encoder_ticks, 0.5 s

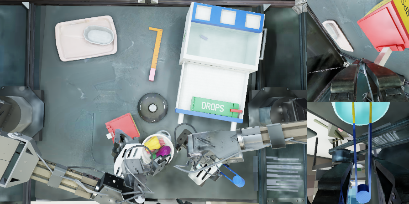R joints 10 5 18 30 94 46, -161 -229 168, -40 -52 -75, 78 -63 1, 27. L joints -25 30 -15 33 108 -14, -53 85 164, 69 24 -68, -72 28 -64, 0. Camera 1 -1 861, 6 -3 -100, 0 -100 3
2165,2106,2255,2391,3121,2566,27,1764,2390,1882,2427,3279,1890,0

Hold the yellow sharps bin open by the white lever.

2163,2167,2308,2392,3030,2501,23,1765,2390,1882,2427,3279,1890,0
